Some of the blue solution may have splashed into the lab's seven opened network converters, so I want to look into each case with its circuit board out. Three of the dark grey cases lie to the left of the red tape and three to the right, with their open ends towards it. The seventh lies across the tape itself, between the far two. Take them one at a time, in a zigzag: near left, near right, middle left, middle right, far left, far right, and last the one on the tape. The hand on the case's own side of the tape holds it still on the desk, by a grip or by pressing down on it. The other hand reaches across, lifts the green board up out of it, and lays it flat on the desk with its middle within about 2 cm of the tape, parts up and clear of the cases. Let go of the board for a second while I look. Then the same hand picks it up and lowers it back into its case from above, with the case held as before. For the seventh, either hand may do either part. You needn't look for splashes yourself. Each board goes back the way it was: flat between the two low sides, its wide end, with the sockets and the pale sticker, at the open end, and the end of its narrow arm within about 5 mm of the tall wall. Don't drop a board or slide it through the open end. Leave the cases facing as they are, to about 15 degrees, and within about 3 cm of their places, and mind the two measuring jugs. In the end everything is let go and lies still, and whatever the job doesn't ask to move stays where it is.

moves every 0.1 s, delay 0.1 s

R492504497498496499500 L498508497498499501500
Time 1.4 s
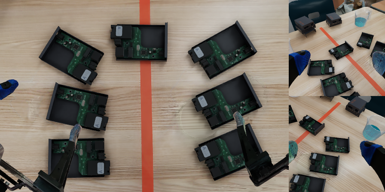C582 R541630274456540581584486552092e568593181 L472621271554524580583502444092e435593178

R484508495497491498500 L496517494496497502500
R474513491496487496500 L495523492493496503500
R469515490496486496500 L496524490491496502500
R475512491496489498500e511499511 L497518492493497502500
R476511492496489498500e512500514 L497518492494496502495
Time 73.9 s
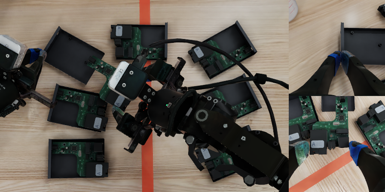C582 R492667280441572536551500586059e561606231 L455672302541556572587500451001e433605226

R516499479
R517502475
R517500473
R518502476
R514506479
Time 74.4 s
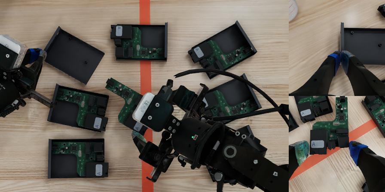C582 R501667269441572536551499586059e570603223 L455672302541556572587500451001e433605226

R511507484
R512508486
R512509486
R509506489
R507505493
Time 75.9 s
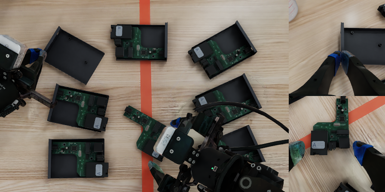C582 R507674259440571536550499587071e573602217 L455672302541556572587500451001e433605226

hold
hold
hold
hold
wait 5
R500500500499500500469
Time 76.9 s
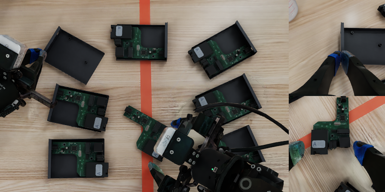C582 R507674259440572536550499587072e573602217 L455672302541556572587500451001e433605226

R500500500500500500469
R500500500500500500481
R500500500500500500483
R500492503500500500483
R499485506500501500483
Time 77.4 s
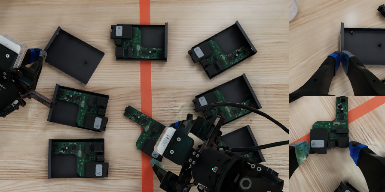C582 R507674259440572536550499587059e573602217 L455672302541556572587500451001e433605226

R489478516
R479475524
R474479532502499502490
R474486533502499502490
R481494526
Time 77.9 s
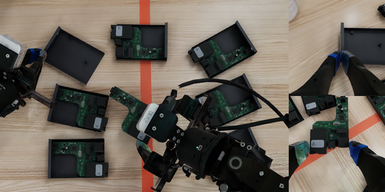C582 R500666268441572536551499586059e570603222 L455672302541556572587500451001e433605226

R483497526
R481499528
R481497527
R481498526
R481501525
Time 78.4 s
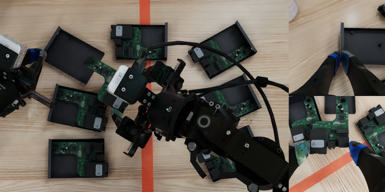C582 R490665280441572536551499586059e560607230 L455672302541556572587500451001e433605226

R481499525
R484502520501500500490
R486505515e479501508
R488506510
R490504509
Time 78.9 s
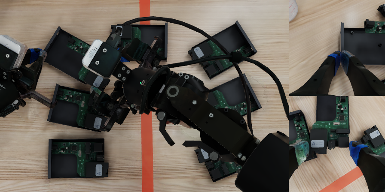C582 R481667289441572536551498586059e549608237 L455672302541556572587500451001e433605226

R493503509
R495503506
R496505503
R497506502
R496506503
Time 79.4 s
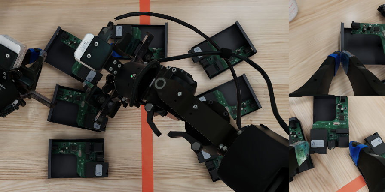C582 R479669292441572537552499586059e544607239 L455672302541556572587500451001e433605226

R496505503
R498503502
hold
hold
hold
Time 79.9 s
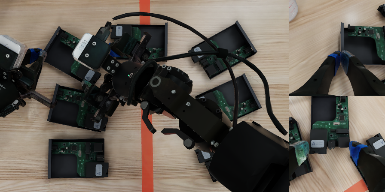C582 R478671293441572537552499585059e541607240 L455672302541556572587500451001e433605226

R499498500
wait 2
R499502500500499500490
R498503501
R498505502
R498505501499499500490
R497506501
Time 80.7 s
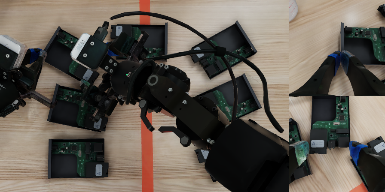C582 R477672293440571536550499587059e540607241 L455672302541556572587500451001e433605226

R497507503
R498505501
R500503500
hold
hold
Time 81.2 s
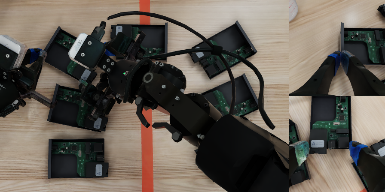C582 R476674294440572535550499587059e536606242 L455672302541556572587500451001e433605226

hold
hold
R500500500500500500515 L500499500500500500518
R500500500500500500515 L500499500500500500518
R500500500500500500512 L501498501500500499513
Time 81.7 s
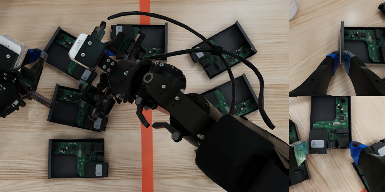C582 R476674294440572535550499587066e537606242 L455673301540557571587500451010e432605225

L501496503
R504492499500501500500 L499488504
R508485498500502500500 L498480503501499500500
R519476501500505501500 L512474499500503502500
R528473502499506500500 L528473493499508502500
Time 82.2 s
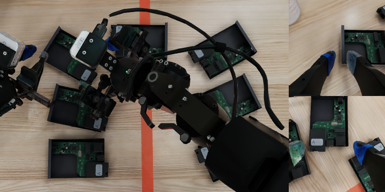C582 R478670294441572536550498586072e541606241 L455669301540559571587501450017e430604224

R532478507500506500492 L539479494499510500508
R530486509500505501492 L540488495499509500508
R531493507499505500494 L539495496499507502505
R523497505499504500500 L530495498500505500500
R523497507499503500484 L531494500500506500512
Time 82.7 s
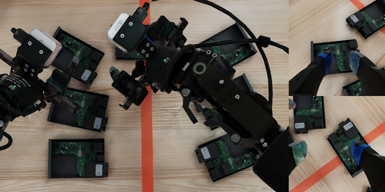C582 R493663297446573541558498581064e555606238 L471663298546562563580502440025e429603223

R527497508499504501484 L532497500500507502511
R537497513500506499491 L542496500500508501507
R524497509500504499500 L529496501500505500500
R521497507500503500484 L527495502500505500512
R527497509499504501484 L530498501499506502512
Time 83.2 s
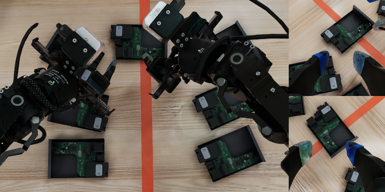C582 R505663301449575542563499578046e560604237 L486662297551564557573502432038e434606226

R539497513499506499491 L540497500499507501507
R539497514500506499484 L540497500499507501513
R537498512500506499484 L539497500498508502512
R537498511499506499490 L540497501499508502507
R525498508499504499500 L526497502500505501500
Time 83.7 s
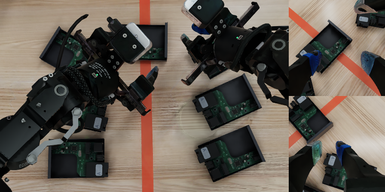C582 R520662306452575545568500573019e565601237 L503662297555568549565503424059e442608232

R525499509500504499488 L526499500499505501512
R529500509499504500488 L529501500498506502512
R536500511499506500494 L538499500499508501507
R528500509500505499500 L526498501500505501500
R520503506500503499496 L519503501500503501500
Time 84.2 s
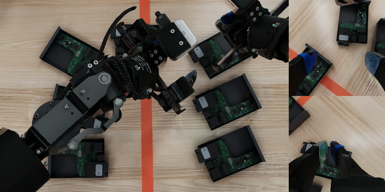C582 R534662310456577547573500568004e568599239 L518662297558570542557502418070e452609238

R517505504499502500500 L517505500500503501500
R518506505 L519504499500504501500
R515506504500502500500 L517502500500503500500
R511505503 L513502501
R508504501499501499500 L509501501500502500500
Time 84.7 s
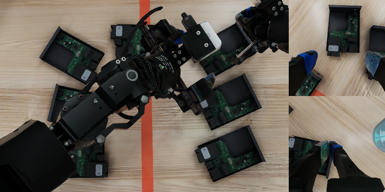C582 R541664313458576549575500566000e567597241 L526665296559571539553502415070e459608240

R504504500 L504503501
R501506500 L502504502
R499508499 L501506501499501500500
R500508500 L502506501
R501507500e498497506 L501505502
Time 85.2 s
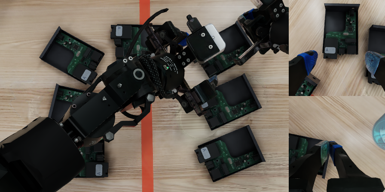C582 R542666313458577548576500565000e566597242 L527667296559572537551501414070e462608241

R501504500e500496504 L501502502
R503502500 L501500501e499497505
R503500501 L502498501e498497505
R502500501 L501498502
L499499503
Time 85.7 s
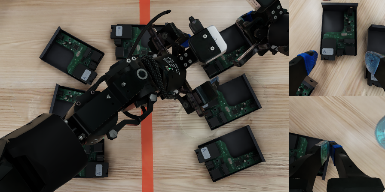C582 R542668313458577547575500566000e565597244 L528669296560572536550501414070e463607243

L499498503
L500499502
hold
hold
hold
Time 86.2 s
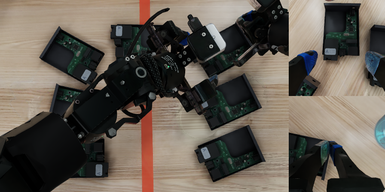C582 R542668313458577548575500566000e565597244 L528668296560572536551502414070e463607243

hold
R503503497 L500504500
R505505495 L500508500499501499500
R505506493 L499510499
R504504494 L499506499
R503505494 L500505499
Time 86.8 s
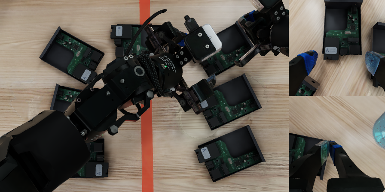C582 R544668313458576549576500565000e565597243 L527671297560571536551500414070e464606244

R503506494 L502505499
R503507493 L501507499
R504508491 L500507499
R502505494 L500505499
R501503497 L500503499
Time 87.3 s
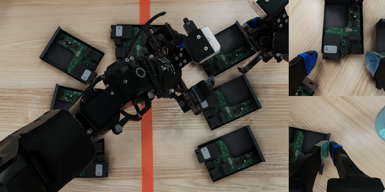C582 R545670311458576549576500565000e565597243 L527673297560571536551500414070e466606244

R501502498
R500502497
R500501497
R499501498
R500502498
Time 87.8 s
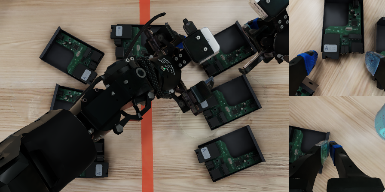C582 R545670311458576550576499565000e565597242 L527674297560571536551500414070e467606244

R500502498
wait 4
L499499500499500500500
L498499500
L498500501499499500471
L498500501500499501471
L498500501500499500482
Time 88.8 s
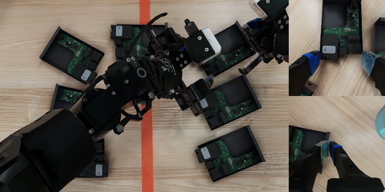C582 R545670311458576549576499565000e565597242 L527674296561571535550500413059e467606244

L498501500499499500484
L495498499499499500484
L494493497499499500484
L493486497
L494482496
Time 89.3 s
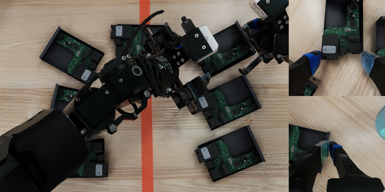C582 R545670310458576549576499565000e565597242 L525672296560572535550500414058e463606243

L485484491
L475488485
L475495485
L475497484
L474496483501499498490
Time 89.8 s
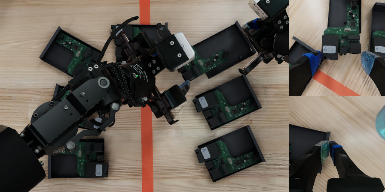C582 R545670310458576549576499565000e565597242 L516666292559572535551500414058e449607238

L476499486
L475502485
L474500483
L475502485
L479506487
